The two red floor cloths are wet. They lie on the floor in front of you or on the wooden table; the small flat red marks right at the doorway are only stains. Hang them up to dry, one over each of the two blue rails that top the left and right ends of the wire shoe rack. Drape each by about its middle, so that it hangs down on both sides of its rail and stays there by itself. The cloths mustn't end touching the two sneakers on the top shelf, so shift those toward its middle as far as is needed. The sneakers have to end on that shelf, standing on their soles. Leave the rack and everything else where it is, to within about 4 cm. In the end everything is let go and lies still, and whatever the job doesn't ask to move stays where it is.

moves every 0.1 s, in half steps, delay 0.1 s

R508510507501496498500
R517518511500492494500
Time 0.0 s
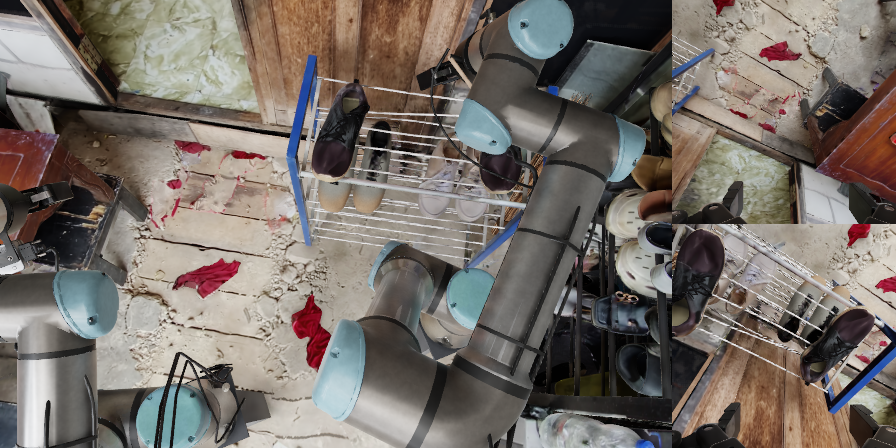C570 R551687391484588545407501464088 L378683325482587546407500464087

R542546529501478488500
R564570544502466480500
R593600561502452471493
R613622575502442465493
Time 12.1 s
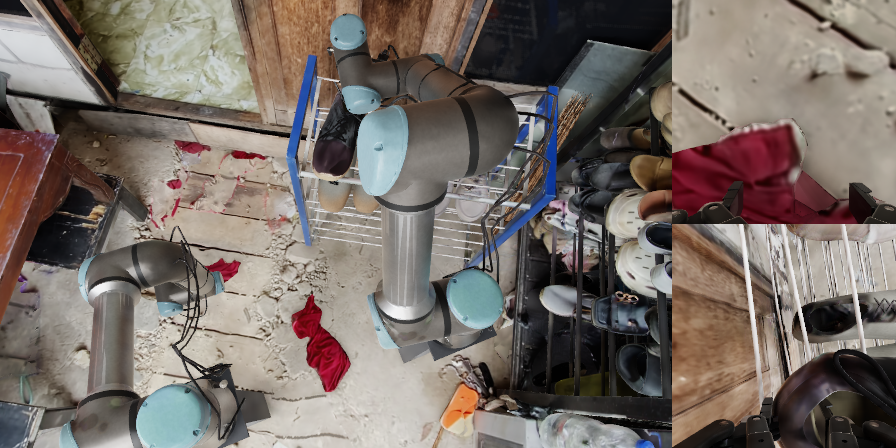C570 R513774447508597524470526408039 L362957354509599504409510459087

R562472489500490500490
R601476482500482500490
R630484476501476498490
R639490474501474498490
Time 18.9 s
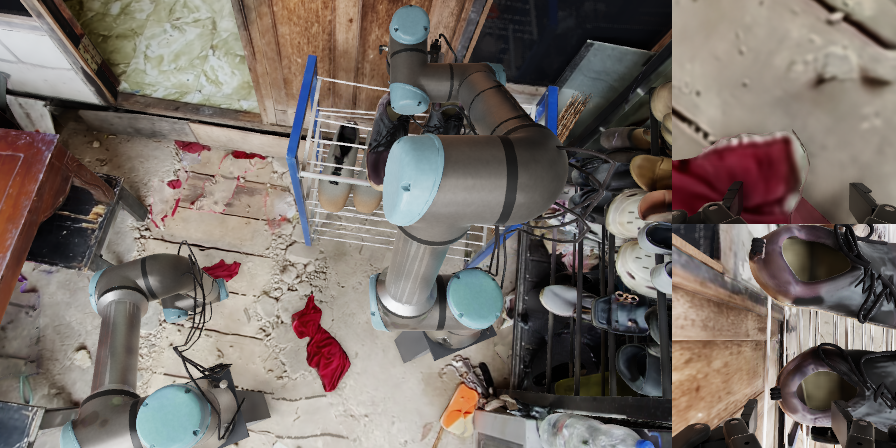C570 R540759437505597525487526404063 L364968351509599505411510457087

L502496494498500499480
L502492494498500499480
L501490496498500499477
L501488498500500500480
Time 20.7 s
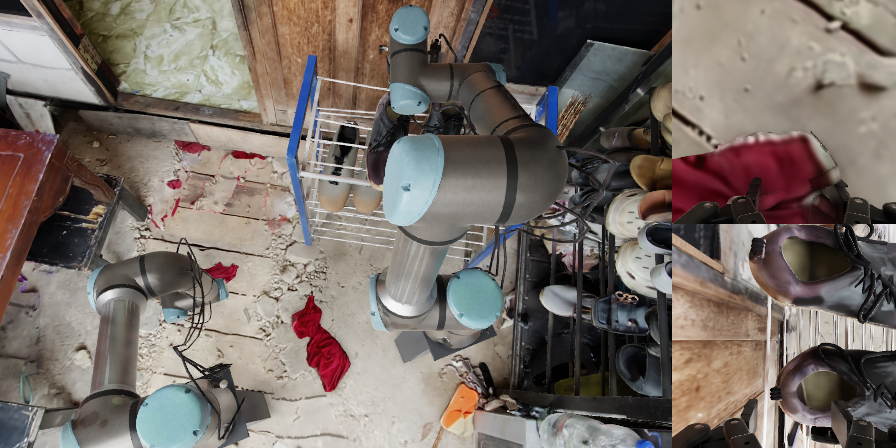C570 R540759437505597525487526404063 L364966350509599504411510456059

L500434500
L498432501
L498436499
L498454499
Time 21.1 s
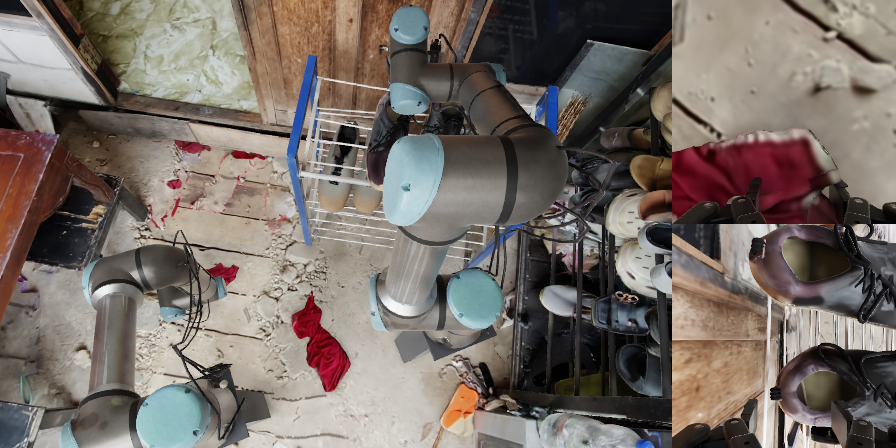C570 R540759437505597525487526404063 L364959350509599504411510456059

L500470500
L500484500
L500492500
hold
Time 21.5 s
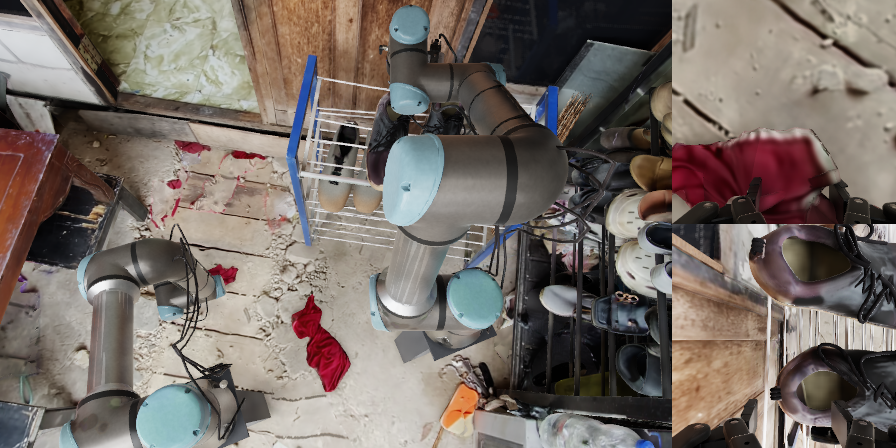C570 R540759437505597525487526404063 L364955350509599504411510456059

hold
hold
hold
hold
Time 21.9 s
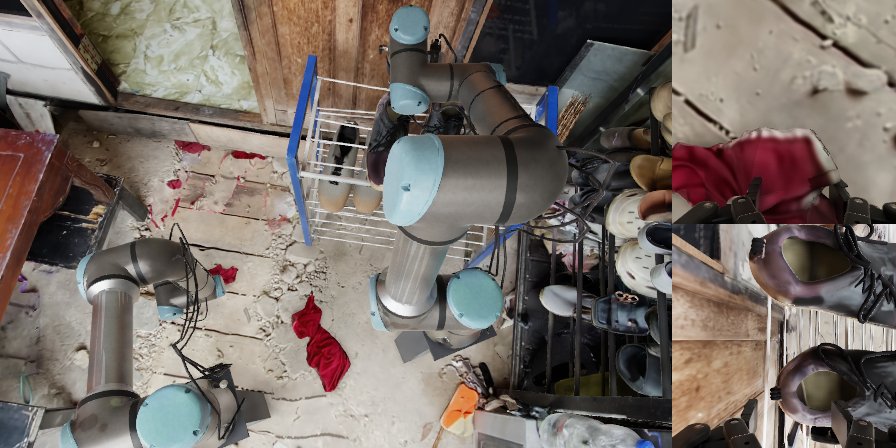C570 R540759437505597525487526404063 L364955350509599504411510456059

hold
hold
hold
hold
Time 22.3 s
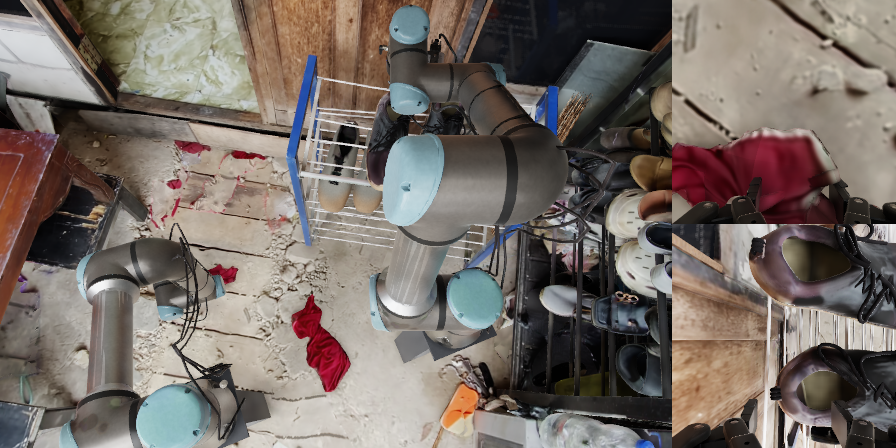C570 R540759437505597525487526404063 L364955350509599504411510456059

hold
L500500500500500500460
L500500500500500500460
L500500500500500500460
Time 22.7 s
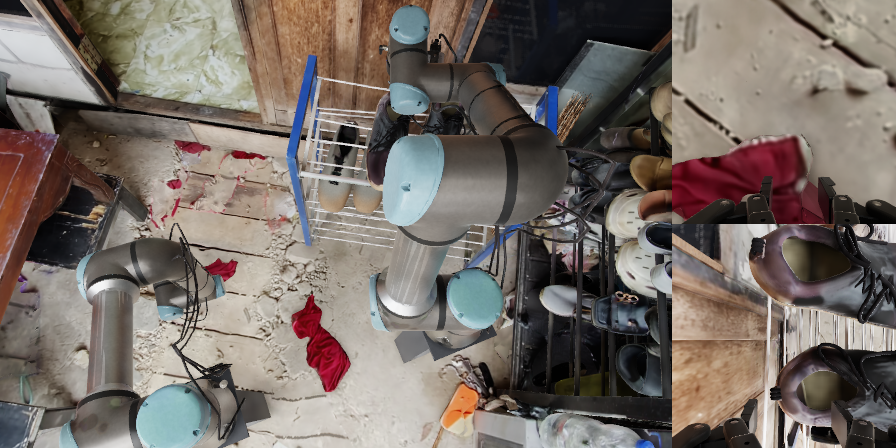C570 R540759437505597525487526404063 L364955350509599504411510456042

L500500500500500500460
L500500500500500500468
L500500500500500500484
hold
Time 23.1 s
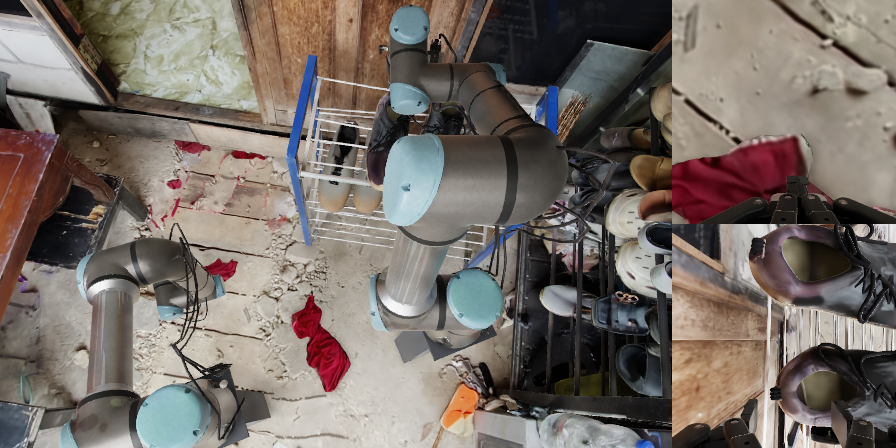C570 R540759437505597525487526404063 L364955350509599504411510456002

hold
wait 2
R494490492 L500488500500496500500
R489480486 L501474502500494500500
R477450466 L503434505500484500500
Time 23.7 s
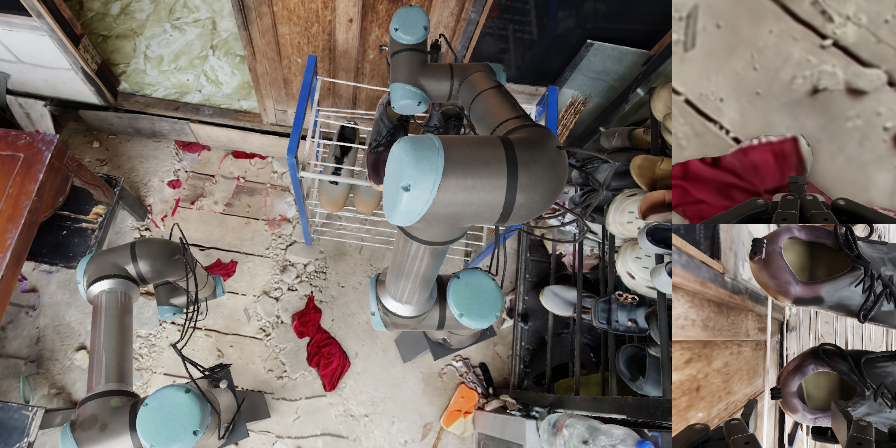C570 R540758437505597525487526404063 L364954350509599504411510456000

R465424448 L503398509499476502500
R450392423500502500506 L504352514498464501500
R436368404500502500506 L506314516498456501500
R422368377495512503511 L507288519498448501500
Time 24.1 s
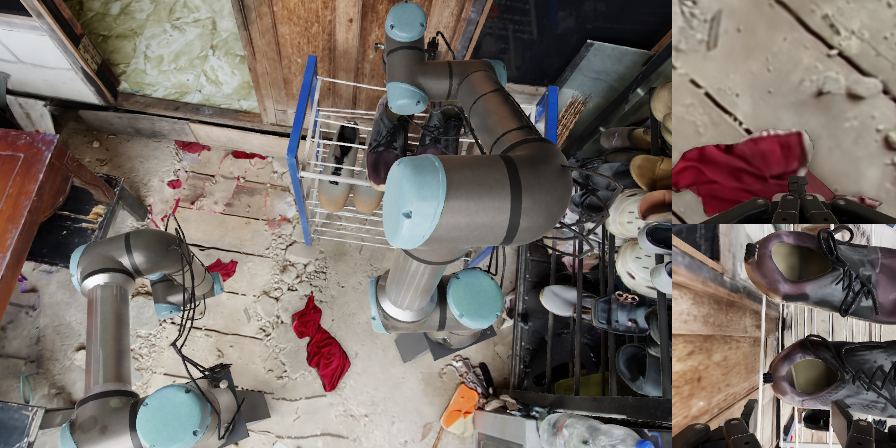C570 R536750432505597525486526404064 L364944351509600505415510448000

R410376353490520505511 L507270519497444503500
R398408324481534509511 L508262521499442504500
R389436303474546511510 L510258524499442504500
R380470292469552512512 L513258527499442502500
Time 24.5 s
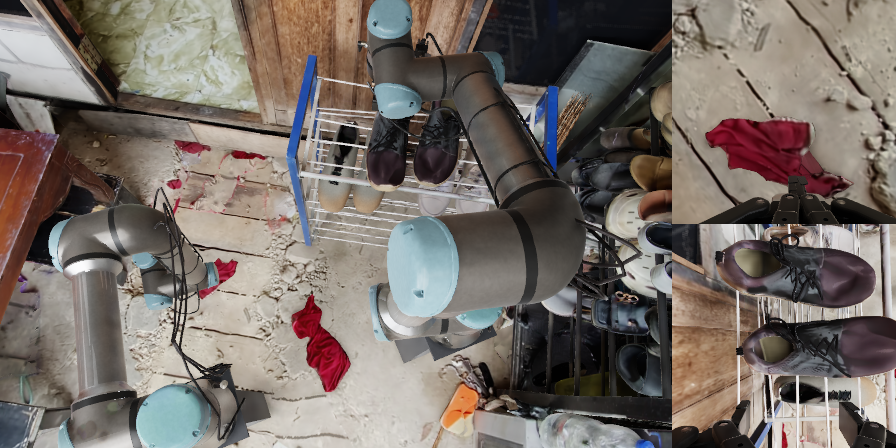C570 R526736415505598521479522405074 L365917354506600505429508430000

R376496284467556513511 L514258531499440502500
R372542298469546512509 L515260536499440502500
R370582310472536510508 L516260538499440502500
R377632343479516506500 L518262545500440500500
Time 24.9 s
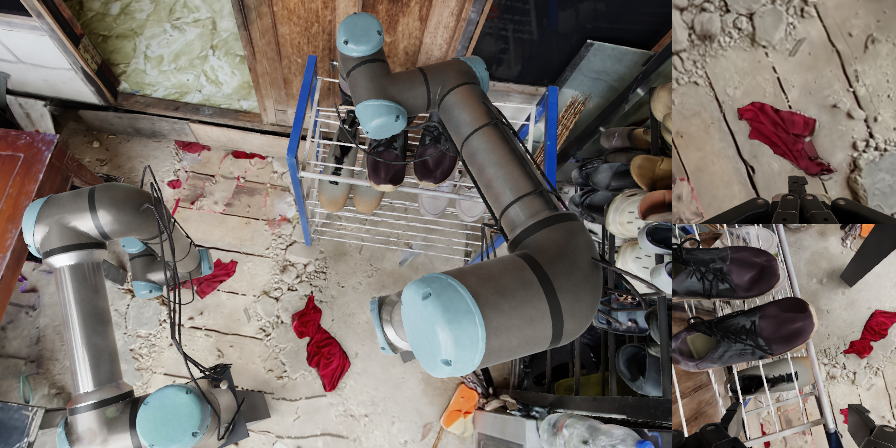C570 R511734391502600508458508410086 L366888358504600507448508415000

R383668374484502504500 L519262549500440500500
R393698402491486502500 L522264554500438500500
R400716421494478500500 L522266559500438500500
R408726429498472501500 L523266563500438500500
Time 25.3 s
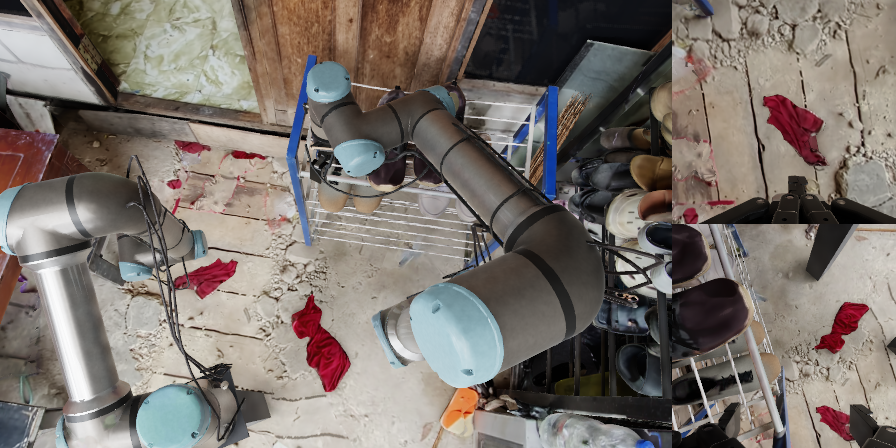C570 R496752375500600501455501411088 L368860364502600507471508405000

R413730433498468499500 L524268566502438501500
R423734429500466500500 L526268568502438501500
R430736427500464500500 L526268568502438501500
R440738420500464500500 L526268568502438501500
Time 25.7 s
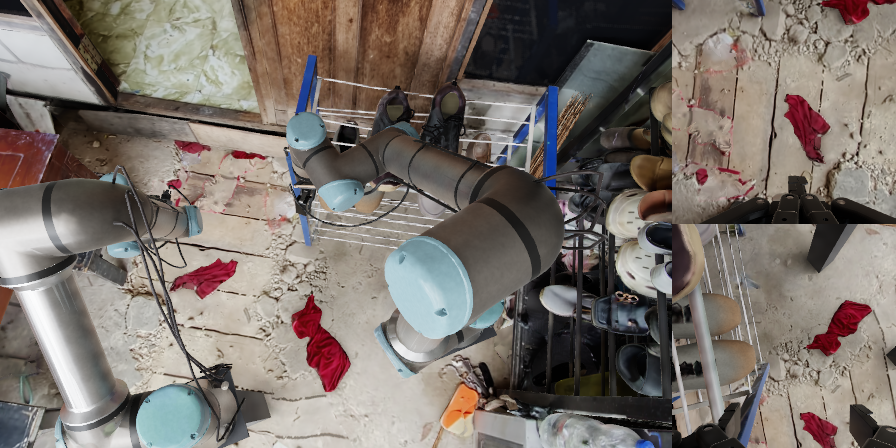C570 R485780367500600500467500406088 L371832373500600508497508400000

R448738414498462499500 L525266570502438501500
R459736407498462499500 L527268571502438501500
R469736401498460499500 L531268572502438501500
R479734394500460500500 L543270573504438501500
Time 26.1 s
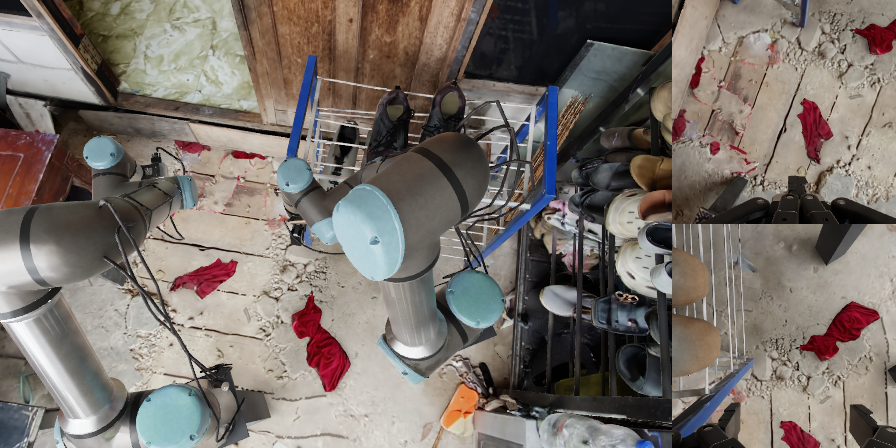C570 R478808358500600500482500402088 L374804381497600508522509403000

R487734390500460500500 L553274574505436504500
R492732385500460500500 L574280576507434506500
R497732384500460500500 L590288578508434509500
R499730383500460500500 L610300578510432509500
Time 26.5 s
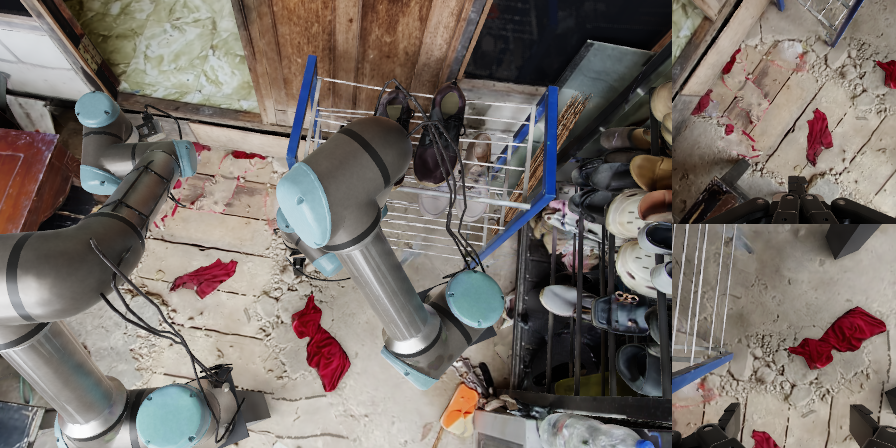C570 R475836345500600500498500400088 L380778391494599509547511412000

R499730383500460500500 L627310579509432511500
R502728380500462500500 L648326579511434514500
R503724376500462500500 L663338577512434516500
R506716374500466500500 L678356575513436519500
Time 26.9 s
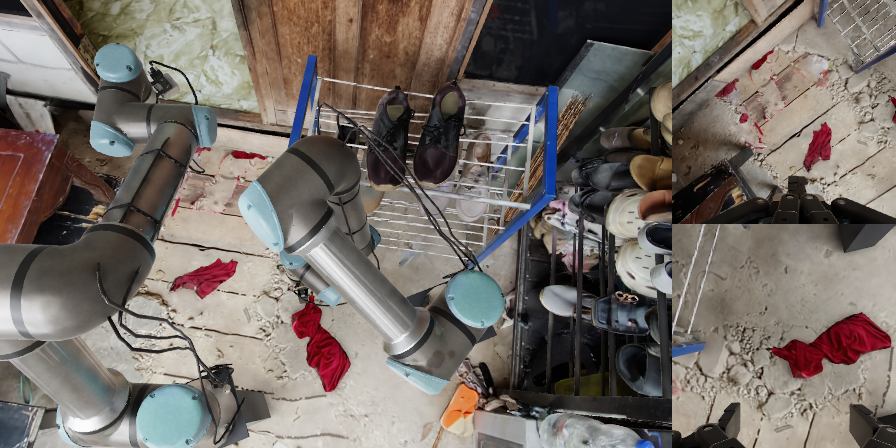C570 R475864332500600500515500401088 L394755400486599510569516429000

R508706373500468500500 L689368574513438520500
R511698372500472500500 L698378573515440521500
R513692370500474500500 L702388572513440520500
R514686367500476500500 L704394571513440520500
